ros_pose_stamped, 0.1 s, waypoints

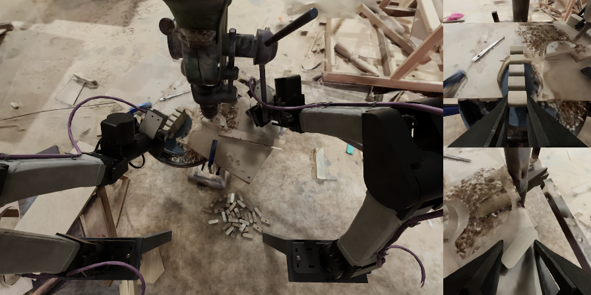R 464 -131 19, 52 42 -74, 63 -78 0, 47. L 363 169 36, 66 -40 -64, -52 -85 -1, 23. Camera 96 -15 612, 35 0 -94, 1 -100 1
right_pose: {position: {x: 0.4638, y: -0.1312, z: 0.0188}, orientation: {x: -0.879, y: -0.311, z: -0.341, w: 0.121}}
right_gripper: {position: 0.0467}
left_pose: {position: {x: 0.3627, y: 0.1695, z: 0.0359}, orientation: {x: 0.871, y: -0.245, z: 0.410, w: 0.112}}
left_gripper: {position: 0.0226}

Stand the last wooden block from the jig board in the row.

right_pose: {position: {x: 0.4636, y: -0.1311, z: 0.0188}, orientation: {x: -0.879, y: -0.312, z: -0.341, w: 0.120}}
right_gripper: {position: 0.0448}
left_pose: {position: {x: 0.3627, y: 0.1695, z: 0.0359}, orientation: {x: 0.875, y: -0.245, z: 0.404, w: 0.111}}
left_gripper: {position: 0.0116}
